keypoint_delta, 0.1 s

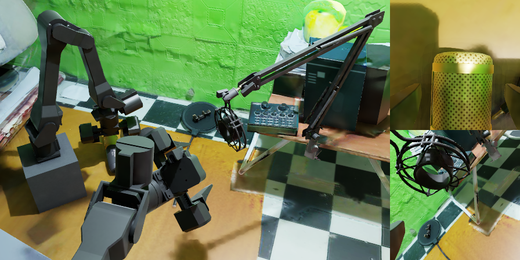R 2 548 540, 58 31 75, 47 63 -62, 85. L -279 883 998, -14 92 38, 96 2 29, 61. Camera 927, 0 64 76, 100 0 0

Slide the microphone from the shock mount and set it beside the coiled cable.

R500500500498497503502503497 L503464501502502499494500496
